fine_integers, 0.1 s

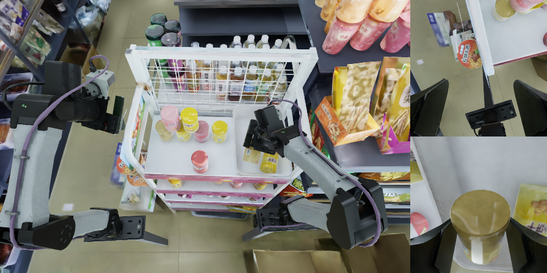R 260 -219 107, 50 4 -87, -26 -94 -20, 62. L 270 257 314, 54 -19 -82, -35 -94 -1, 86. Camera -101 -22 896, 46 -1 -89, -5 -100 -1
25972,-21858,10718,-28838,4686,-7558,6200,27013,25730,31422,28606,-5254,9005,8632

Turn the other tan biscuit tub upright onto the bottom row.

29395,-21938,14804,-26647,4084,-11575,5114,27006,25728,31420,28617,-5280,8995,8700
